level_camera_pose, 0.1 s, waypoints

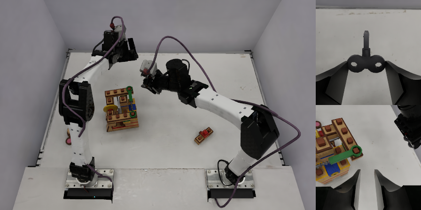R -47 723 514, -86 34 39, 31 -26 91, 24. L -131 796 736, 32 57 75, 93 -32 -15, 66. Camera 965, 1 87 49, 100 -1 0
R488681378414534539531474591024 L467699434532557575593468485066

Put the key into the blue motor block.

R491675382419518556551474582024 L479686429539543582585449486024
